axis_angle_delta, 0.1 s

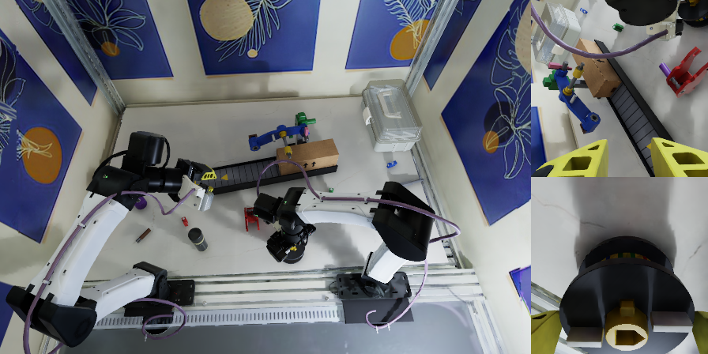R 118 -80 56, -2 -2 -100, 65 -76 0, 83. L 209 124 279, 30 -71 -64, -63 35 -69, 25. Camera -196 -23 941, 53 1 -85, -3 -100 -3

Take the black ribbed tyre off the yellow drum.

right position: 0.1 0.1 2.1; rotation: 0.41 -0.59 0.70 0.6; gripper: 7.2
left position: 0.0 0.0 0.0; gripper: 2.5
